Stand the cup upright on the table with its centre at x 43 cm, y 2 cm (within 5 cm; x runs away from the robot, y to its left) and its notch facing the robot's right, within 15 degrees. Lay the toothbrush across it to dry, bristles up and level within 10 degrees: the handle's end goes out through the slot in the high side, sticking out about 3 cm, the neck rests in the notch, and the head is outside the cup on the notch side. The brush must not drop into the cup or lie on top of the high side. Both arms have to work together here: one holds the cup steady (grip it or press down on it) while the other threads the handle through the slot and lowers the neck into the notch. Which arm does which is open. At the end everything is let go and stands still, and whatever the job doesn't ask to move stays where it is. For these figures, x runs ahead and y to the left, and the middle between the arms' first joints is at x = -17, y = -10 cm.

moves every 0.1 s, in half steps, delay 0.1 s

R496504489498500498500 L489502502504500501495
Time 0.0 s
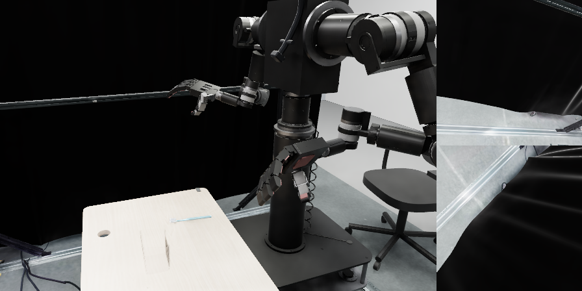C520 R465603683414539468465499594117e564594724 L561615466448584482525535591122e668582475

R494508479495498495500 L479502506508502503495
R492510476493498495500 L477500506508502503500
R492510476495498493500 L477502506508500503500e496506520
R492510476495498493500 L477502506508500503500e500506524
R492508476493500495500 L479502506508500503500
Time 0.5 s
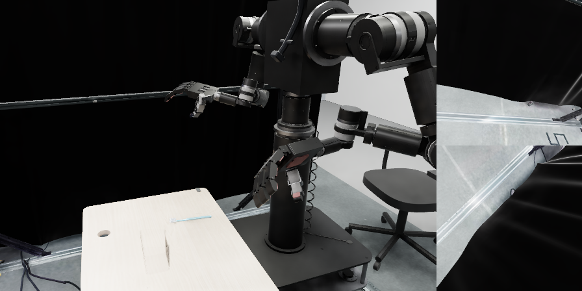C520 R464606678416542465463505593117e563595720 L555616467446583488525529592117e666584477

R492508476495500495500 L477502506508502503500
R492508478495498495500 L481502505508502501500
R494508479495498495500 L481500505508500503500
R492508478495498495500 L477500506508500503500e496506520
R492510476495498493500 L477502506508502503500e498504522
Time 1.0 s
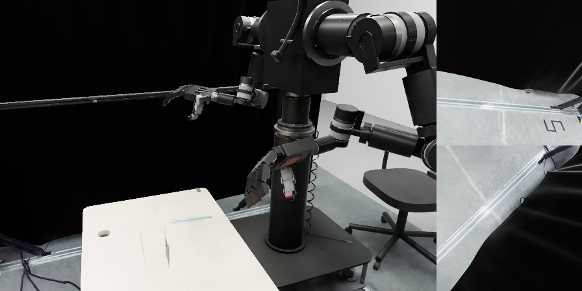C520 R462608672419544461463512592117e561596715 L549616469443582495525523594117e663585479

R492510476495500493500e503500474 L479504504508500503500
R492510476493500495500e502500476 L479502506508500503500
R492510476493498495500 L476502508508502503500
R492508476495498495500 L477502506508502503500
R493508481497498495500 L481502505508500503500
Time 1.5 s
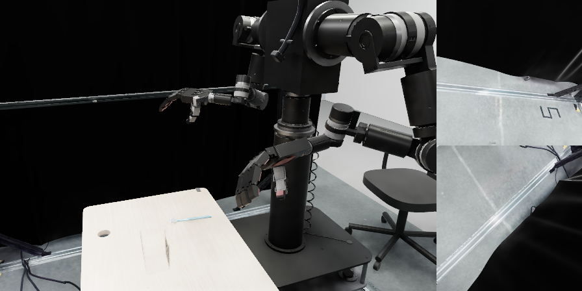C520 R459611665422547458462519591117e560596709 L543617471441581502525516595117e660587482

R492508478495498495500 L481502505506500501500e493504515
R492508476495500495500 L477502506508502503500e493504517
R492508476495500493500 L477502506509502504500
R492510476493498493500 L477502504508500501500
R492510476493498495500 L477502506508500503500
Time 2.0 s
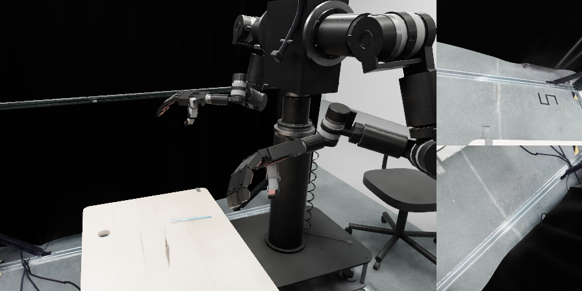C520 R457614659426549455462525589117e557596704 L537618472439579509526510596117e657589483

R492510476495498495500 L477502506508502503500
R492508476495498495500 L477502504508502503500
R493508481495500495500 L481500505506500503500e492504513
R492508478495500495500 L481500505506500503500e491504515
R492508476495498493500 L479504506509500504500
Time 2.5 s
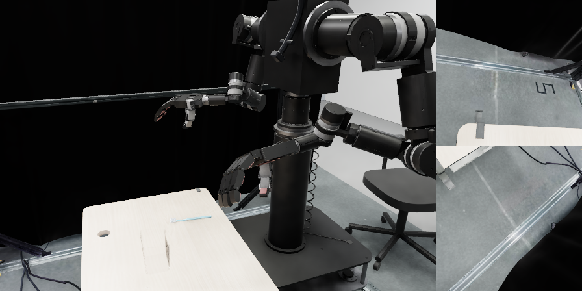C520 R455616653429551451463532587117e555596700 L531618474437576515527504596117e653590485

R492510476495498493500 L477502506508502503500
R492510476495498495500 L477502506508502503500
R492508476495498495500 L477502506508500503500
R492508476493498495500 L477502506508500503500
R490510476493498495500 L477502506508502503500
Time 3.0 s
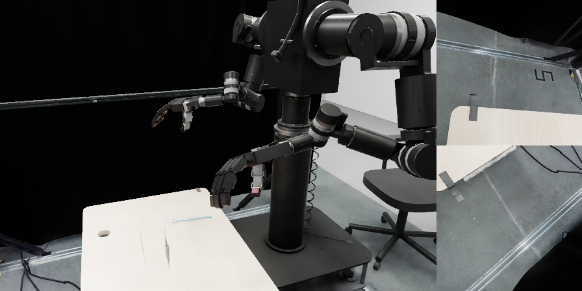C520 R453619646433552447463538585117e552596695 L524619476434572521527497596117e649592485

R491508480497500495500 L479500504506502501500
R494508479497500495500 L479500504508500501500e488504512
R494510477493498493500 L477502506508500503500e490504512
R492508476493498493500 L479504506508502503500
R490508476495500495500 L477502506508502503500
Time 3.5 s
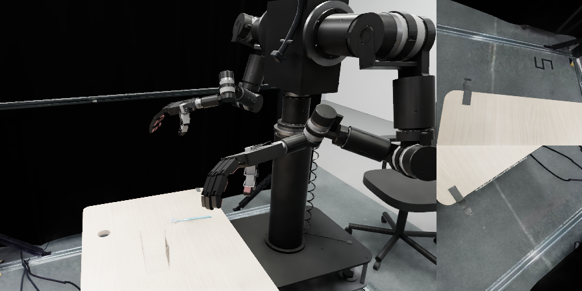C520 R451622640437553444464545582117e549595691 L518620478433569527529491595117e645593486

R492508476495498495500 L477502504508500503500
R492510476495498493500 L477502506508500503500
R492510476495500493500 L477502506508502503500
R492506478495498495500 L479500504508502503500
R492508478495498495500 L481502503506500503500
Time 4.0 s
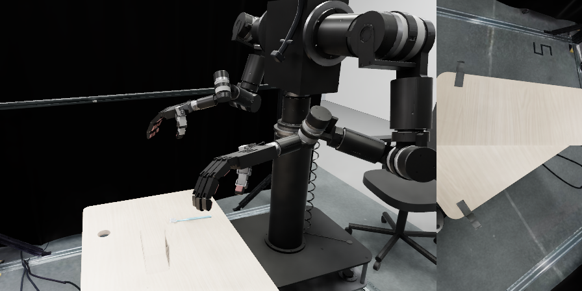C520 R449624633441554440466551579117e546594686 L512620479431564533530484594117e641594486

R492510478495500495500 L479502506508500503500e486504510
R492508476495498495500 L477502506508502503500
R492508476495498495500 L477502506508502503500
R492510476493500495500 L477502506508500501500
R492510476493498493500 L477502506508500501500
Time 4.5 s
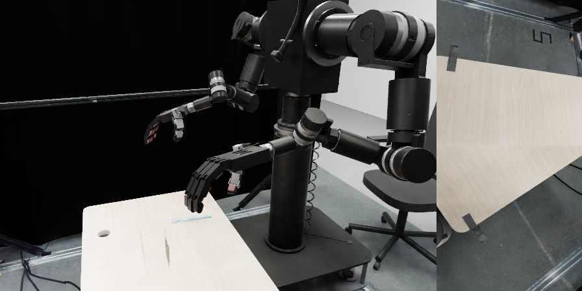C520 R447627627444554437468556576117e542593683 L506621481430560538532478592117e637595486

R492508476495498493500 L477502506508502503500
R493506481497500495500 L481502505508502503500
R494508479495498495500 L479502502508500503500
R492510476493498495500e476496496 L477502504506500503500
R490510476495500495500e474496495 L477502506508502503500
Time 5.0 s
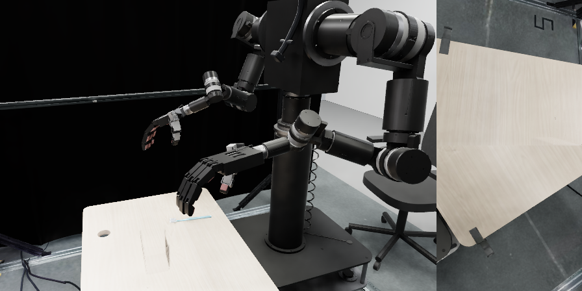C520 R445629621449554433470562572117e539592680 L500622483428555543533472590117e632595486

R490508476495498495500 L477502506508502503500
R492508476495498493500 L477502504508500503500
R492510478495498493500 L477502506508500503500
R492508476495498495500 L477502506508502503500
R493508481495500495500 L481500507508502503500
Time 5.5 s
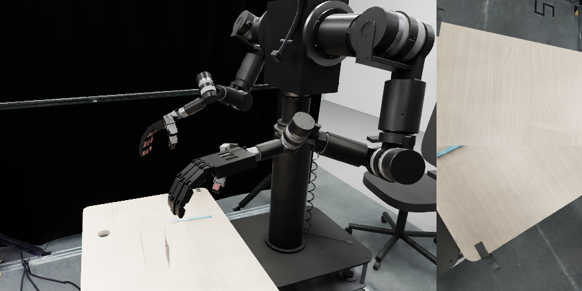C520 R443632614453553430473567569117e533590677 L493622484427549548535466587117e627596486

R492508478495500495500 L481502505506500501500
R492508476495498495500 L477502506508500501500
R492508476495498495500e472494497 L477502506508502503500
R492510476495498493500e470492497 L477502504508502503500
R490510478495498493500 L477502504508500503500
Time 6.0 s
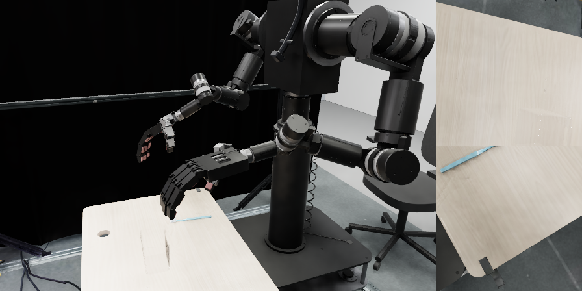C520 R441635608457552426476572565117e528588675 L487623486427543553537461584117e623596485

R490508476493500495500 L477502506508500503500
R492508476495498495500 L477502506508502503500
R494508479497498495500 L481502505506502503500
R494508479495500495500 L481502505506500503500
R492508476495498493500e474490497 L477502506508500503500
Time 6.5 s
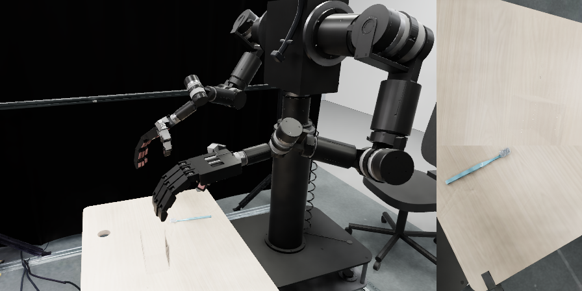C520 R439638602460551423479576561117e524586672 L481624488426537556539456581117e619596486

R492508476495498493500e472490497 L477502506508502501500
R490508478495498495500 L477502506508502501500
R492510476495498495500 L477502504508500503500
R492510476495500495500 L477502506508500503500
R492508478495500495500 L479502506508502503500
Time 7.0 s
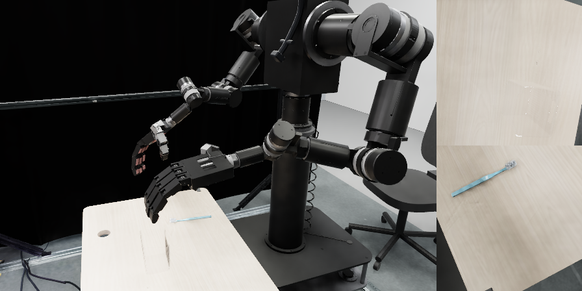C520 R437640595465549420482580557117e518583670 L474624490425530559541451577117e614596486

R493508481495498495500 L481502505506502503500
R496504489 L490502500
L489500502504500501500
Re488500508 L485502505506500503500
Re486500508 L483502503506500503500
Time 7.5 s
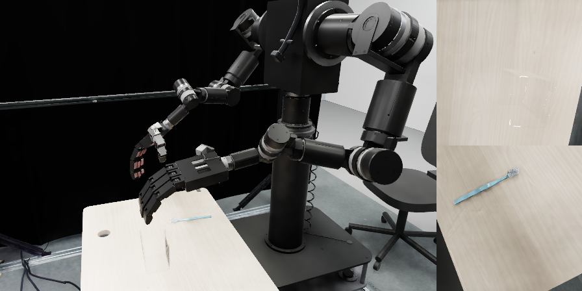C520 R436642592467548419484582555117e516581669 L470625491425525561543448574117e611595486

L485502503
L487500504504502501500
L489500502506502503500
L490502500
L491502503502500500500
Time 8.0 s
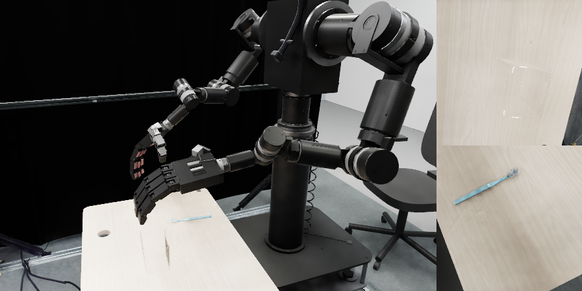C520 R436642592467548419484582555117e515581669 L466625492425521563545446571117e608595487

L491500503
L492500501502500500500
L494500501
Re489498506 L496500501502500500500
Re486498508 L496500501
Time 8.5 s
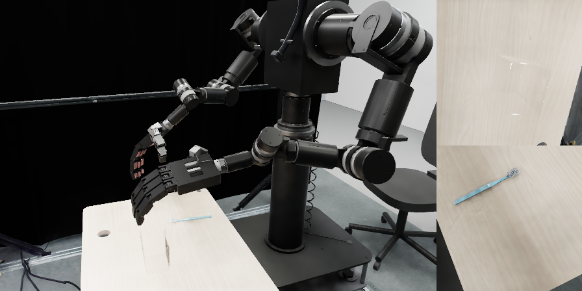C520 R436642592467548419484582555117e514581670 L464625492425520563545445570117e606595488

L494500501502500502500
L494500501
L498502502502500500500
L496502501
L496502501
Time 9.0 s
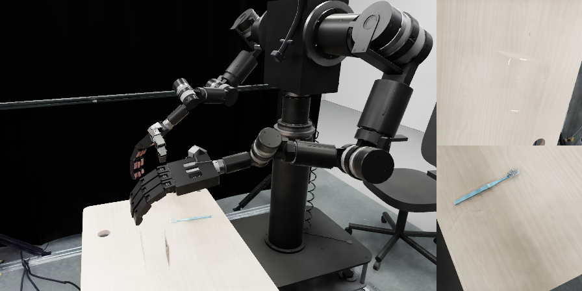C520 R436642592467548419484582555117e513581670 L463626493425518564546444569117e605595488

L496500501502500500500
L496500501
L496500501
L496500501502502500500
L496500499
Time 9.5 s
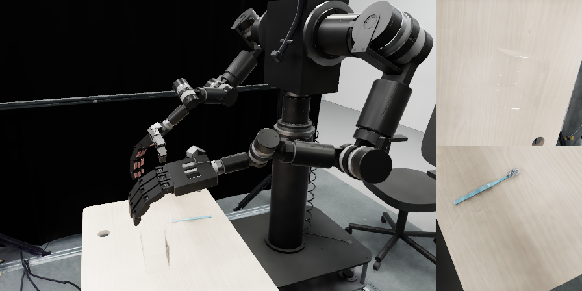C520 R436642592467548419484582555117e513581671 L462626493425516564546443568117e604595489

L496500497
hold
Re491498504
Re491498504
hold
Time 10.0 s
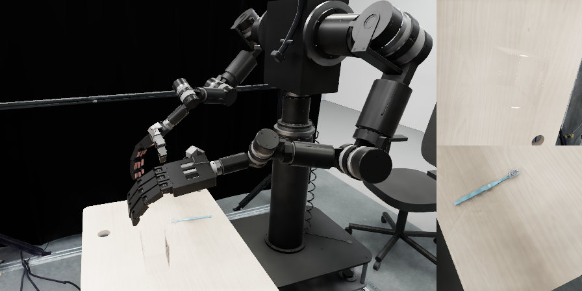C520 R436642592467548419484582555117e512581671 L461626493425516565546443568117e604594488

hold
hold
hold
hold
hold
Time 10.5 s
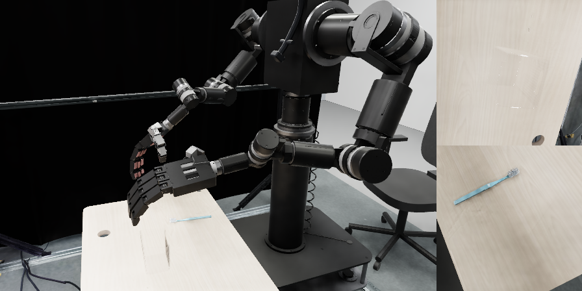C520 R436642592467548419484582555117e512581671 L461626493425516565546443568117e604594487

R509502494498496498500 L503502505504500499500
R519504485496494497500 L506502509507502495500
R521506483496494497500 L506502509507504493500
R523506484498492498500 L504502509507504493500
R521504485498492498500 L504502509507504495500
